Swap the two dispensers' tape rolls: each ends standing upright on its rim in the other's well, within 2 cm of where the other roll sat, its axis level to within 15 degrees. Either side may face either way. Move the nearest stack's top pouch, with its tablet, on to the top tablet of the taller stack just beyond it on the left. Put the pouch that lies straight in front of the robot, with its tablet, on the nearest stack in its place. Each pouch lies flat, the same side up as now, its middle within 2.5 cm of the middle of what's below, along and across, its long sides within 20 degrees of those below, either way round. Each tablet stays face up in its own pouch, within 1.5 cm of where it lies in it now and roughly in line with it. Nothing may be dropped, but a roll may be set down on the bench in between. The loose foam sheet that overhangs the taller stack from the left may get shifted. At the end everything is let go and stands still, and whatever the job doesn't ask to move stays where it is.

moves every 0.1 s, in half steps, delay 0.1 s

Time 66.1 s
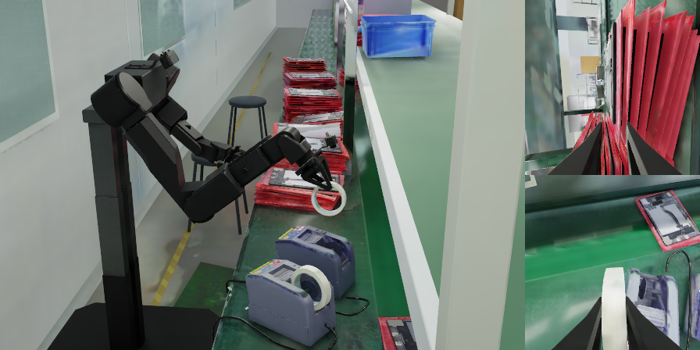C520 R544654644568571480473498404021e451670644 L491690786588519456481598505023e398636840

R482518589504478498500
R482524587504478500500
R482538576504480500500e473520509
R485550566504480498500e468520498
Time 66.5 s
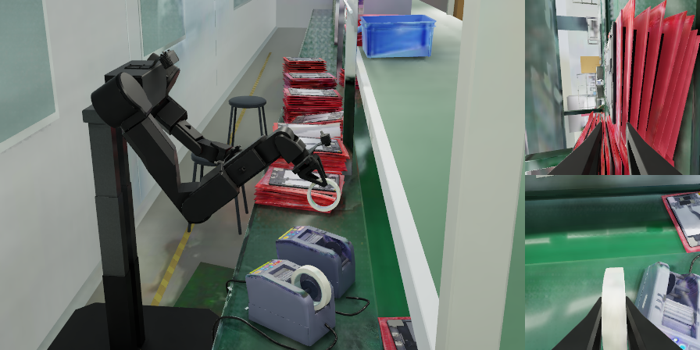C520 R543658657570571490486500401021e448673647 L491690786588519456481598505023e398636840

R483556546500484500500
R484570518500490504500
R491576511500492502500
R491574507500494504500
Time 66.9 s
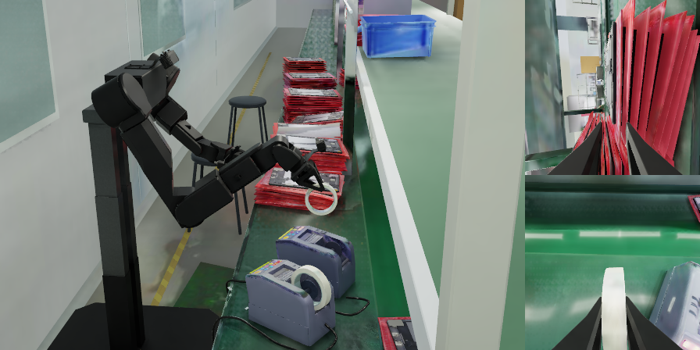C520 R542666663573568496495500400021e443676646 L491690786588519456481598505023e398636840

R487588506501494508500e467514478
R490584501500494504500e471510473
R489580495497494506500
R488558499501498508500
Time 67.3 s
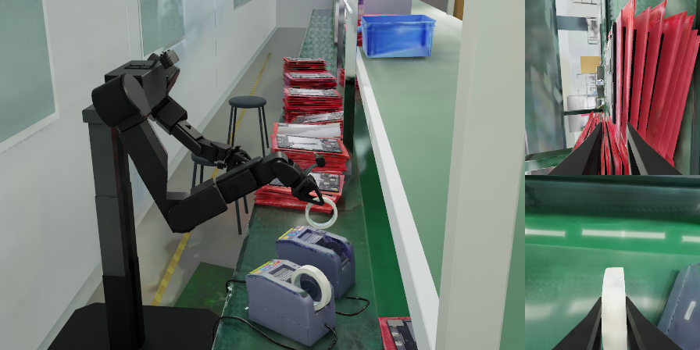C520 R541681663572569499499499400021e438678643 L491690786588519456481598505023e398636840

R491546505
R495540507502496502500
R491548507
R486548502
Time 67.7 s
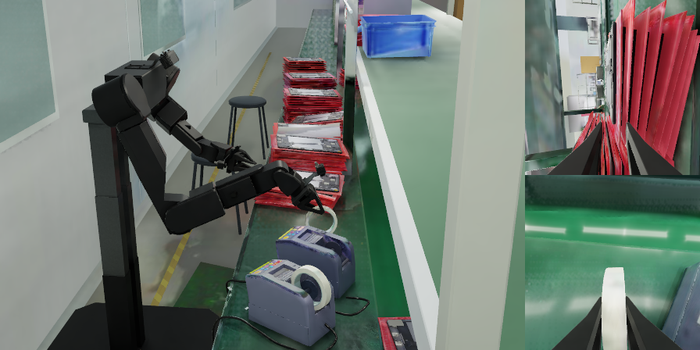C520 R542685664572569501501500400021e437678643 L491690786588519456481598505023e398636840

R488540499
R490534501500498504500e488502487
R490532503e490502485
R492530499
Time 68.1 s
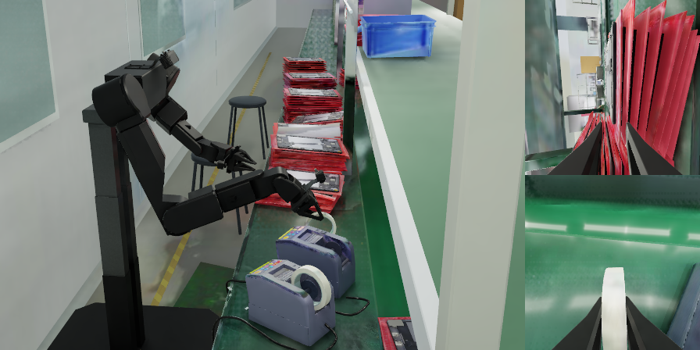C520 R542689664572569501502499400021e436679642 L491690786588519456481598505023e398636840

R492528501
R491526505500498502500
R488522503
R488520503
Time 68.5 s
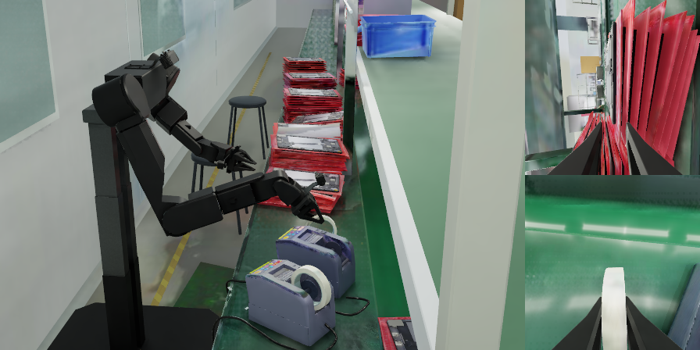C520 R542691664572569501502499400021e435679641 L491690786588519456481598505023e398636840

R490516501
R490514503
R490514503
R490514503
R490514503
R490514503
R492512503
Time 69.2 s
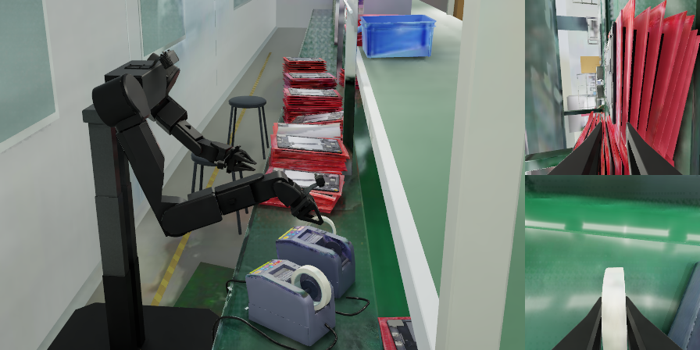C520 R541692664572570501502499400021e435679641 L491690786588519456481598505023e398636840

R496506502
hold
hold
R498512502
R498524502
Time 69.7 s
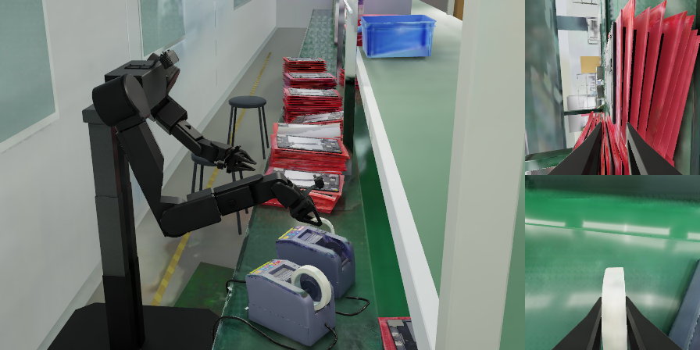C520 R541693664572569501502499400021e434679641 L491690786588519456481598505023e398636840

R496528502
R494526503
R498510502
R500504502
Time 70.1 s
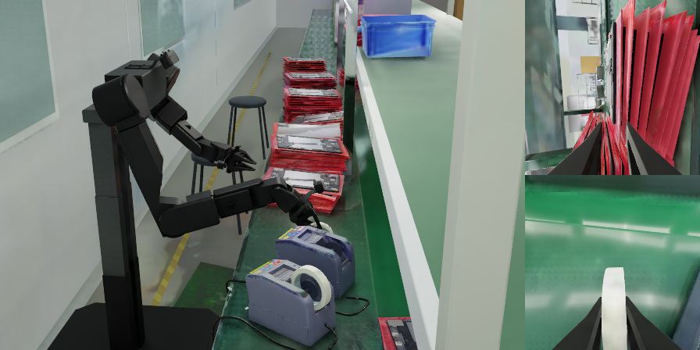C520 R540697664572570501502499400021e433680641 L491690786588519456481598505023e398636840

R500502502502500502527
R500502502502500502527
R500500502500500500519
hold
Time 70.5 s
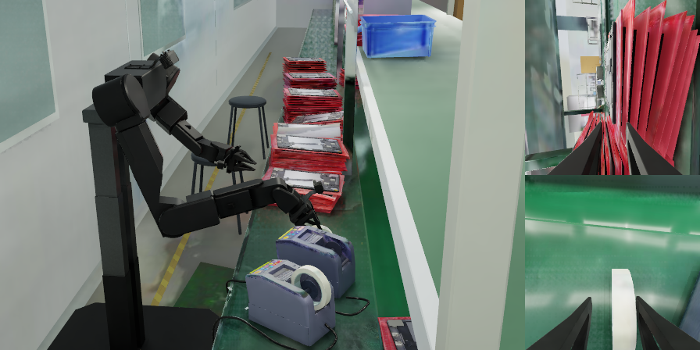C520 R540697664571570502503500400046e433680641 L491690786588519456481598505023e398636840

hold
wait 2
R480474500
R460448500
R454414499499500494500
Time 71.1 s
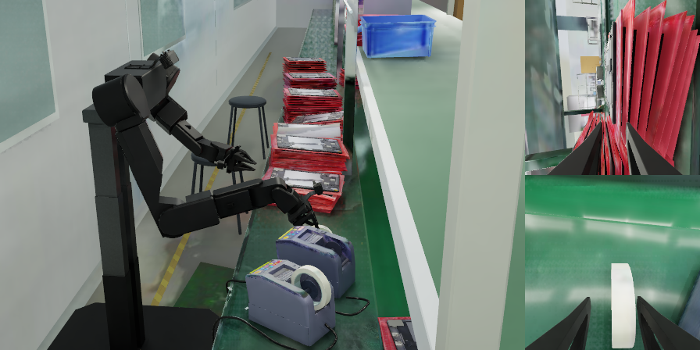C520 R536696665568573502503500400046e432680640 L491690786588519456481598505023e398636840

R459398495499500490500
R467378494501500490500
R467372494501500492500
R476374462499508488500
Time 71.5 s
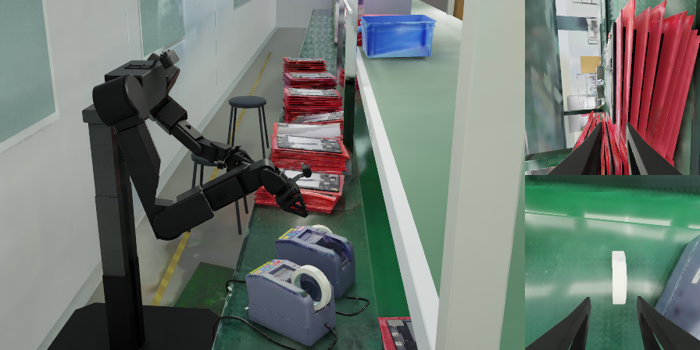C520 R526678664567575502503501400046e430680638 L491690786588519456481598505023e398636840

R482382430498516486500
R490414409499520488500
R494444408499520490500
R492466414499520494500
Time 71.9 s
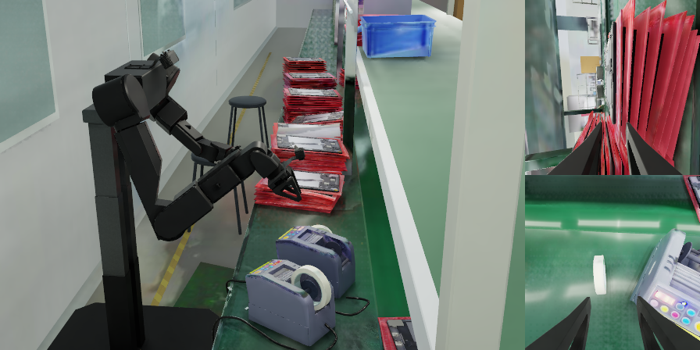C520 R524667651569573495493500400046e431679634 L491690786588519456481598505023e398636840

R496472442499514494500
R496474442499512494500e494490464
R492476430499516494500e492488461
R490474411497518494500
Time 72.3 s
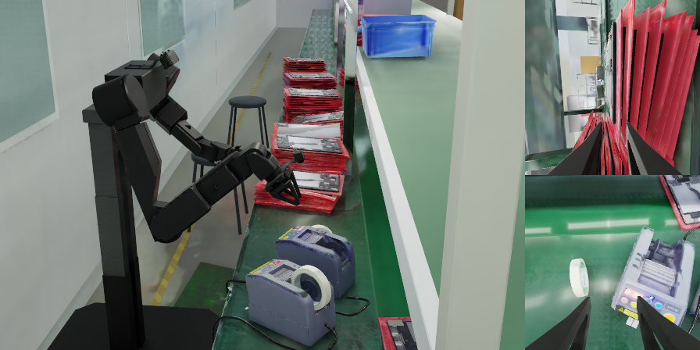C520 R522666640568572488483499401046e429678629 L491690786588519456481598505023e398636840

R493476440499514494500
R494480446502512496500
R493480436502514496500
R490480411500520496500
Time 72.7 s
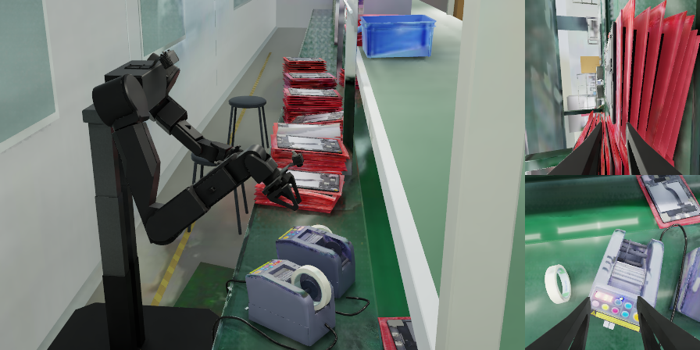C520 R521664629567572482475500403046e427676623 L491690786588519456481598505023e398636840

R493484436500516496500
R494486442500514496500
R495488434500516498500e492484463
R490488411500520498500e489478453
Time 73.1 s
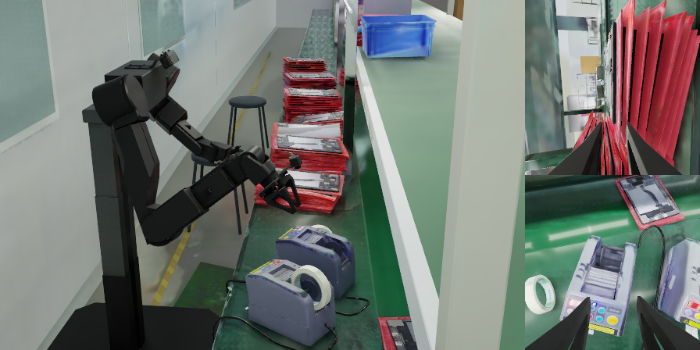C520 R519662617566571476465501406046e425675619 L491690786588519456481598505023e398636840

R494492432498512500500
R495492440502514500500
R494492432502516498500
R492486410500520498500
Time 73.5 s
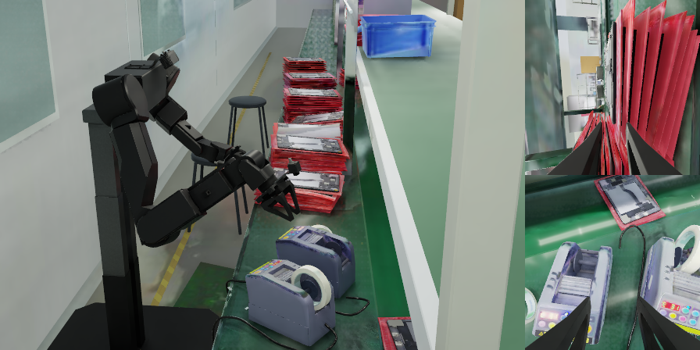C520 R518662606564571470457500409046e423672613 L491690786588519456481598505023e398636840

R495486434500516498500
R497484440500514498500
R496484432500516496500e498476466
R494482408500520496500e495470456
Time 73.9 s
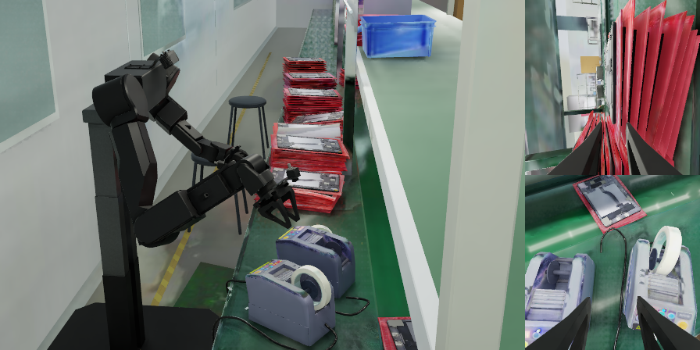C520 R516662594561571464449501414046e422670609 L491690786588519456481598505023e398636840

R494484432498514500500
R499488442502514498500
R501488436500514496500
R496490426502518498500
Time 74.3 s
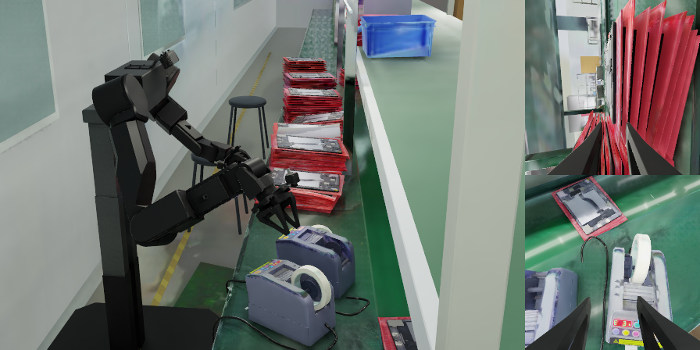C520 R515662580556571458441499420046e421667604 L491690786588519456481598505023e398636840

R495488434500516498500
R504494449500510496500e503480475
R508500461500506498500e502480478
R508502467498506502500
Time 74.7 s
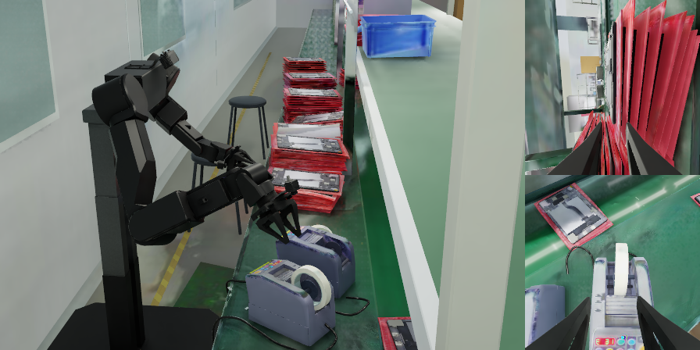C520 R515662572554571455436500423046e421665602 L491690786588519456481598505023e398636840

R512500479
R512500485
R508500485
R508498485502502498500
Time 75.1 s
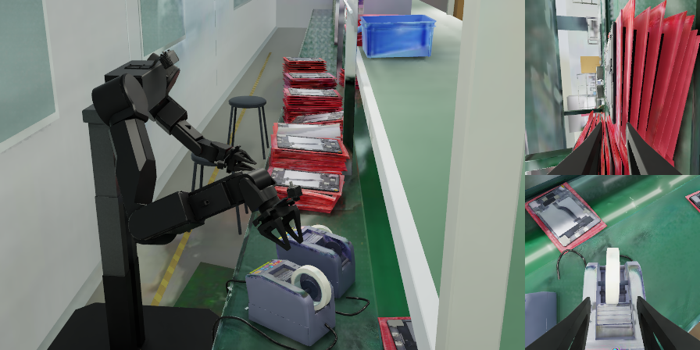C520 R516664569553571454435499424046e422663600 L491690786588519456481598505023e398636840

R508496483
R508494483500504496500e504486485
R507492487e502486486
R503488490
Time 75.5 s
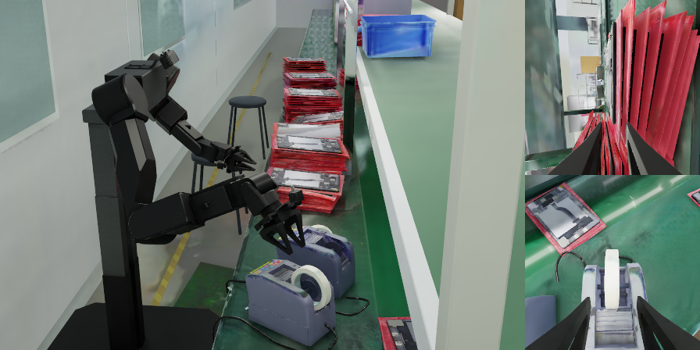C520 R517665567553571453434499425046e422663599 L491690786588519456481598505023e398636840

R504488496
R506488497
R506488497
R506488497
R504488498
R504488498
R504490498
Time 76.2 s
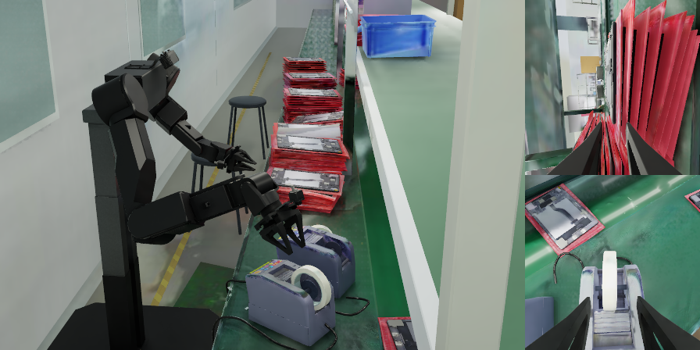C520 R517665567553571453434500425046e422662599 L491690786588519456481598505023e398636840

R504490498
R504492498
R504492498
R502492498
R502492498
R502492498
R502492498
R502492498
R502494498
R502494498
hold
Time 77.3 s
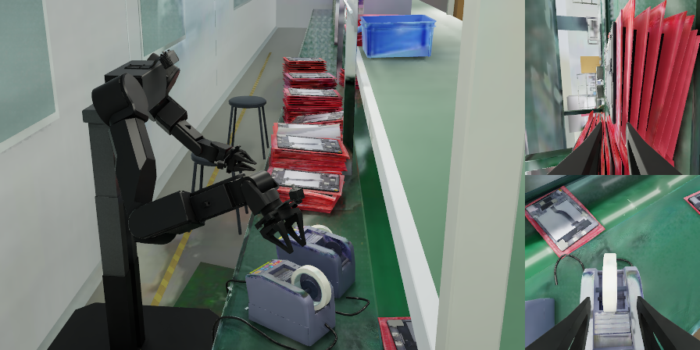C520 R517664567553570453434500425046e423662598 L491690786588519456481598505023e398636840

hold
R517522492
R529540487
R527552489
R524550495504500504500
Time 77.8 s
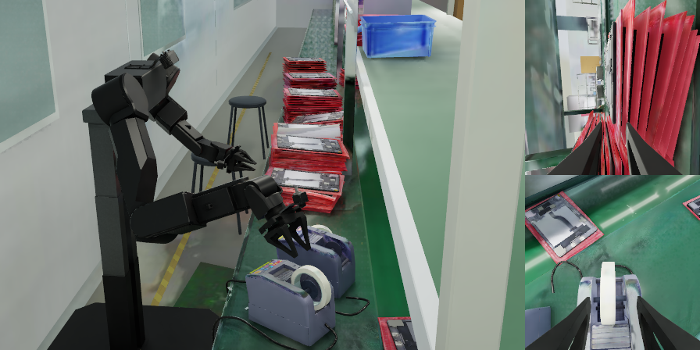C520 R521668562553569451433499426046e424661599 L491690786588519456481598505023e398636840

R522542502504498504500
R520536502
R516528500
R515526504
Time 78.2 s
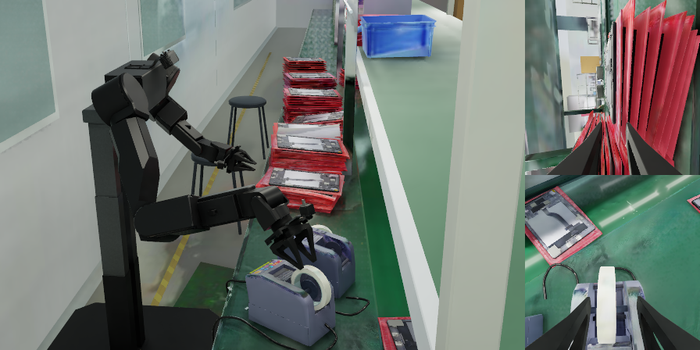C520 R524672560553569451433498426046e426661599 L491690786588519456481598505023e398636840

R515524506
R513522511
R513522511504500500496
R513522509
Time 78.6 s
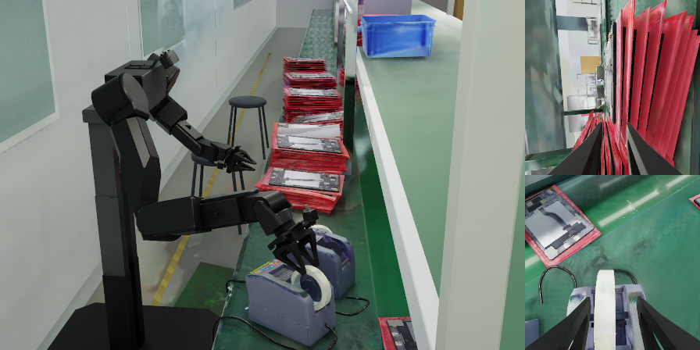C520 R525674559553569451433499426045e427660599 L491690786588519456481598505023e398636840

R513522509
R509516509
R508512513
R506510515504498500494
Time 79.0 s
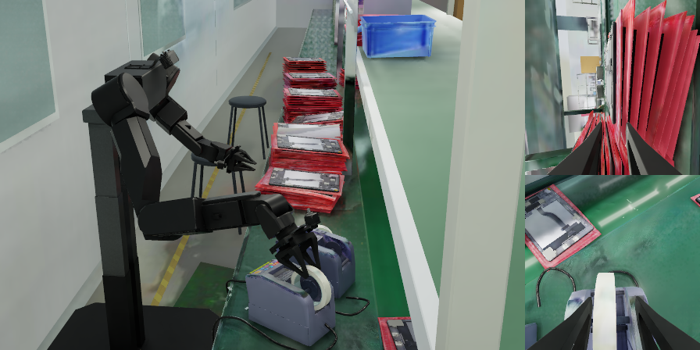C520 R526676558552570451432499426042e428660600 L491690786588519456481598505023e398636840

R506510515504498500494
R505506509502498500488
R503504506502498500488
R503504506502500500488
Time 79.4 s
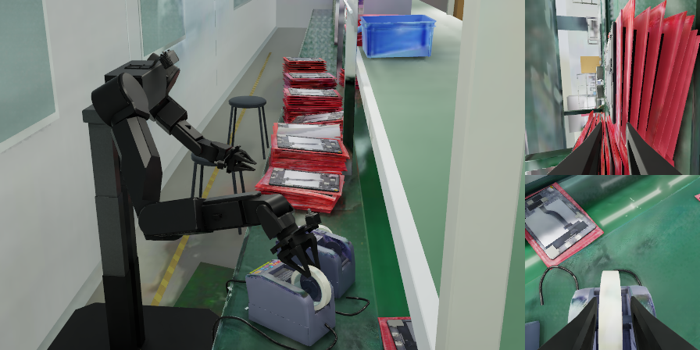C520 R527676559553570452434500425025e428661600 L491690786588519456481598505023e398636840

R500504504500500500488
R500504504500500502488
R500504504500500500488
R502502504500500500494
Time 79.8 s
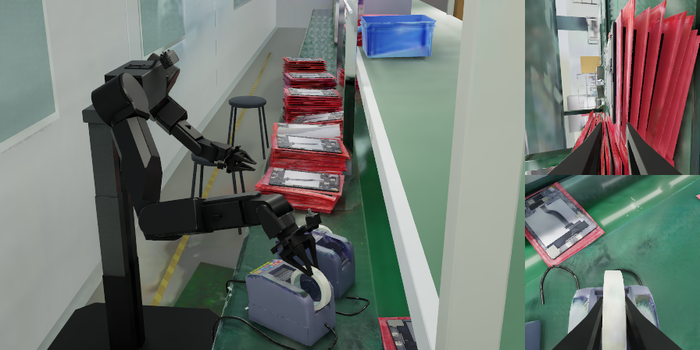C520 R527676559553570453434500425020e428661600 L491690786588519456481598505023e398636840

R501504506502500500494
R502504504500500500494
R502504504500500500504
R501504506
R503504506
R502504504
R500504504
R500504504
R501504506
R501504506
R503504506
R503504506
R503504506
R503504506
R501460506
R501416506
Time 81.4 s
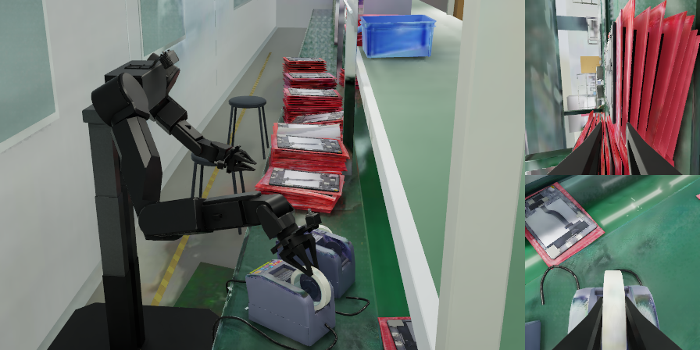C520 R526676560552572453433500426020e429659600 L491690786588519456481598505023e398636840

R507382509
R514362515493496493500
R522390532493494493500
R524428550493494493500
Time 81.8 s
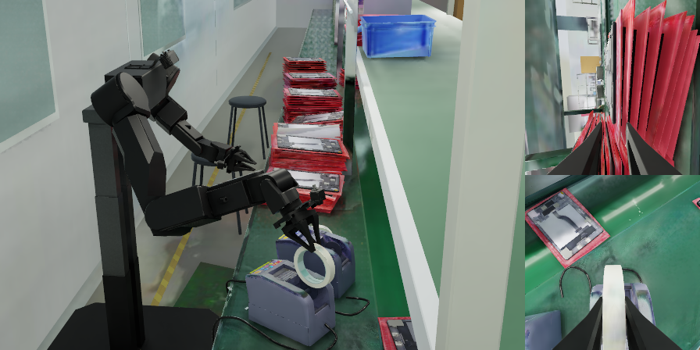C520 R529656565552572454434500425020e435655599 L491690786588519456481598505023e398636840

R523460566496492496500
R518474550498494498500
R525478558500492496500
R525484562498494496500
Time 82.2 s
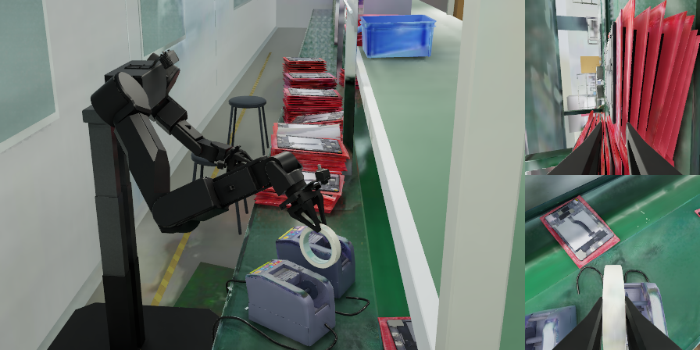C520 R532653574553572455436499424020e439655601 L491690786588519456481598505023e398636840

R531488579498492496500
R525490566500490496500e517498512
R523486558500492496500e517494508
R521482558498494496500
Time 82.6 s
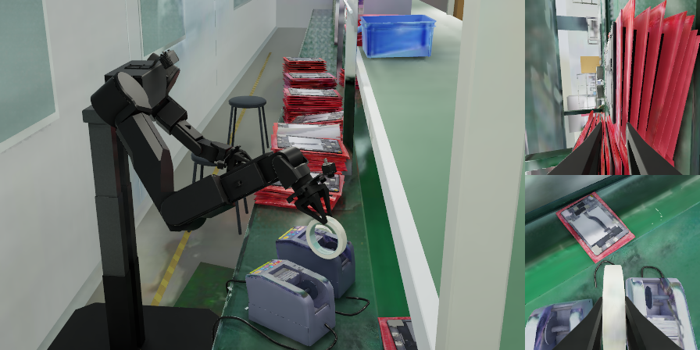C520 R537654586554572457439499421020e444655605 L491690786588519456481598505023e398636840

R528480569497494494500
R525486564500492496500
R523494564500490498500
R521494560498494496500
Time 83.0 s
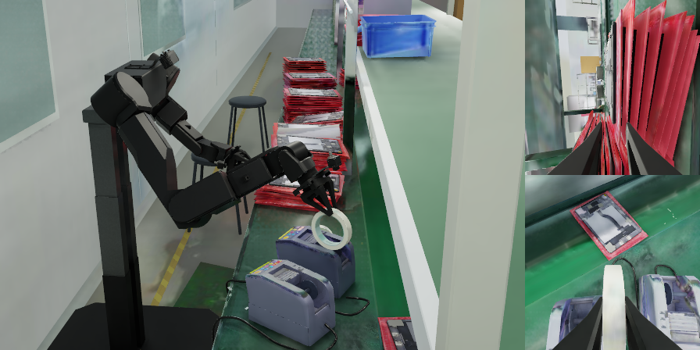C520 R541654595556572459441499419020e448655609 L491690786588519456481598505023e398636840

R528496573500494496500
R523500564502492498500
R517520544
R512540531498498498500
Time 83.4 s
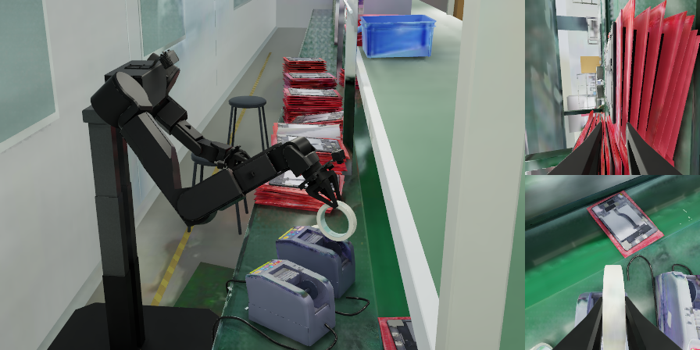C520 R546653607560570461444501417020e451656614 L491690786588519456481598505023e398636840

R510558533e496518519
R504554532503496506500e495514513
R496554515501496506500
R494546499
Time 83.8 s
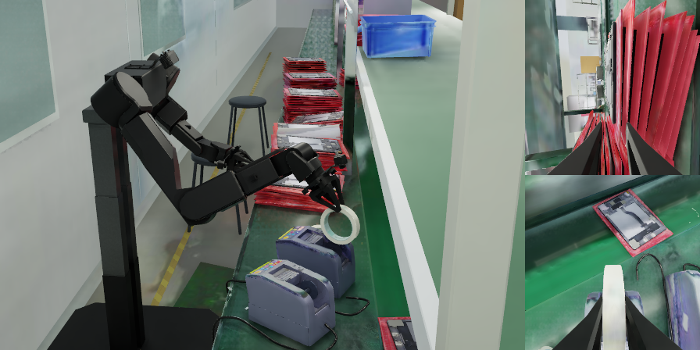C520 R549659611561569460445500416020e452658617 L491690786588519456481598505023e398636840

R492550503
R492548503
R494536505
R494532503
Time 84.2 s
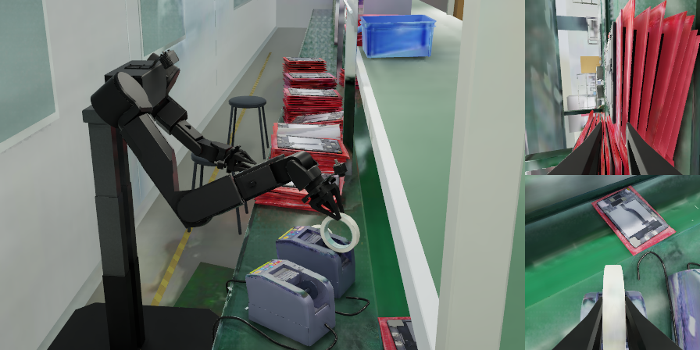C520 R548665611561569460446500416020e450660618 L491690786588519456481598505023e398636840

R494530503
R492532501
R492532501
R492528499
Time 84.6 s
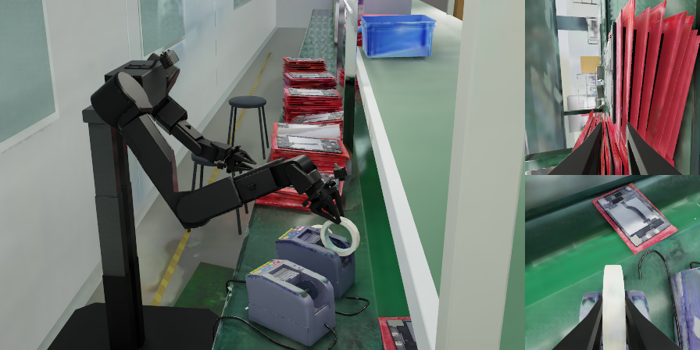C520 R549668612561569460446499416020e449661619 L491690786588519456481598505023e398636840

R494522499
R494516499
R494514499
R494512499
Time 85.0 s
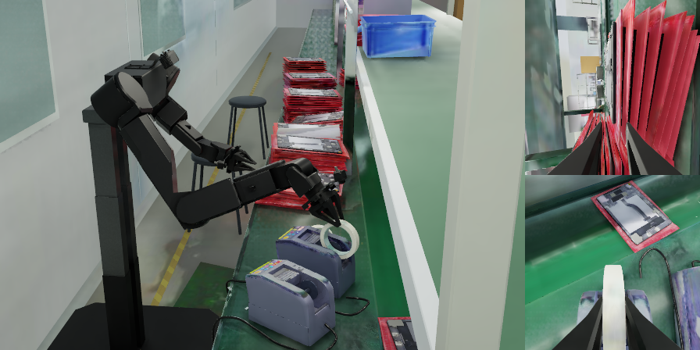C520 R548669612561569460446499416020e449662619 L491690786588519456481598505023e398636840

R494512499
R494510501
R496506500
hold
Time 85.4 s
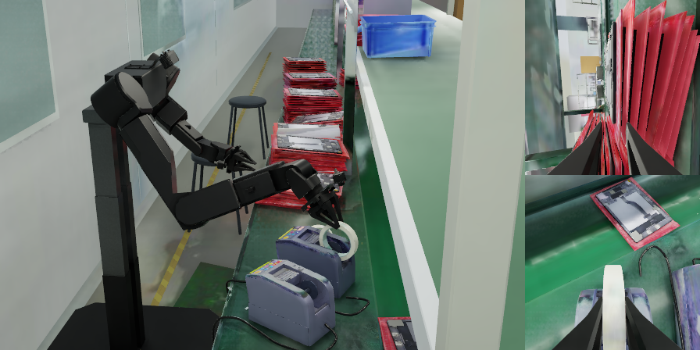C520 R548671612560570461446499416020e448662619 L491690786588519456481598505023e398636840

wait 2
R498512500
R498522502
R498526502
R498522502
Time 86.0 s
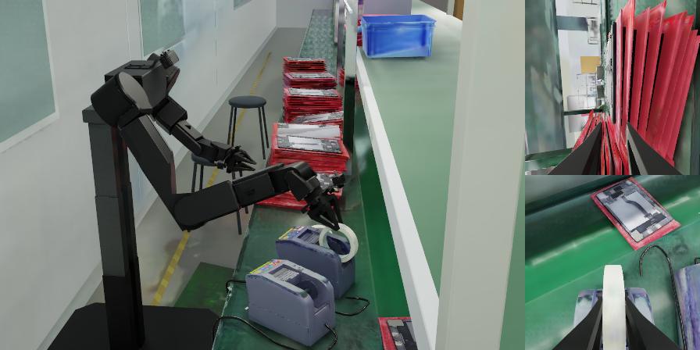C520 R548673612560570461446500416020e448663619 L491690786588519456481598505023e398636840

R500510498
R498508498
R498508498500500502528
R498508498500500502528
